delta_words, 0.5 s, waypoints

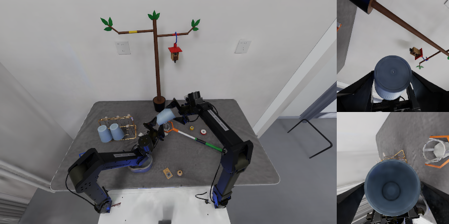R 18 587 536, -77 55 32, 51 84 -20, 92. L -55 620 501, 27 -7 96, -51 -86 8, 62. Camera 880, 0 73 68, 100 -1 0

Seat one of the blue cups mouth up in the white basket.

R left 5 down 1 away 4 cw 1 tipleft 1 close 50 L right 0 tipaway 0 close 40
